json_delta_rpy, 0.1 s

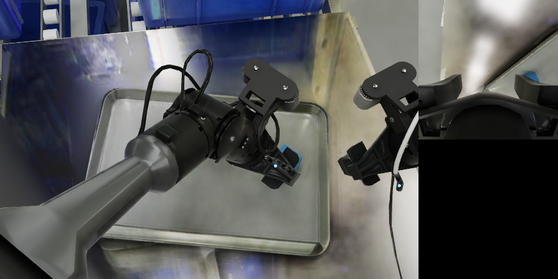R 337 -231 76, 40 17 -90, -39 92 0, 85. L 366 -69 70, 32 -38 -87, 77 64 0, 85. Camera 8 54 710, 51 -7 -86, -14 -99 0

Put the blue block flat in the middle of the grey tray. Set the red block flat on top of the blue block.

{"right": {"position": {"x": 2.1, "y": 20.6, "z": -0.7}, "rotation": {"roll": 0.0, "pitch": 0.0, "yaw": 3.3}, "grip": 1.00}, "left": {"position": {"x": 6.7, "y": 28.2, "z": -0.8}, "rotation": {"roll": 0.5, "pitch": 0.1, "yaw": 0.5}, "grip": 1.00}}
